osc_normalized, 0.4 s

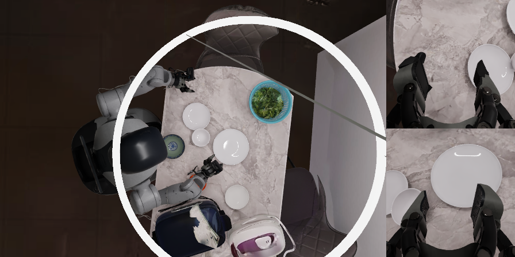R 405 -215 180, 78 38 -49, 35 -92 -16, 63. L 411 237 173, 73 -37 -58, -29 -93 23, 64. Camera 281 14 1975, 3 -1 -100, 95 -32 3

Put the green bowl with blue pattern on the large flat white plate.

[-0.457, 0.095, -0.363, 0.146, 0.502, 0.546, 0.47, -0.260, -0.067, -0.269, -0.555, 0.511, -0.008, 0.56]
